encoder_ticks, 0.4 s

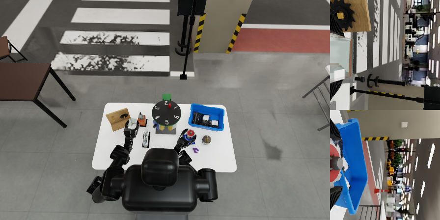R joints -7 -12 42 -71 -14 -25 -75, 468 -243 142, 78 -63 0, -63 -78 -1, 72. L joints 5 31 -19 -102 29 1 21, 536 247 179, 98 -4 -18, -3 -100 1, 62. Camera -106 -16 1473, 51 0 -86, 2 -100 1
1965,1907,2528,1237,1893,1767,1198,72,2106,2404,1826,888,2376,2062,2288,62

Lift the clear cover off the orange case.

1964,1906,2530,1237,1892,1767,1197,60,2092,2353,1809,1041,2338,1949,2252,55
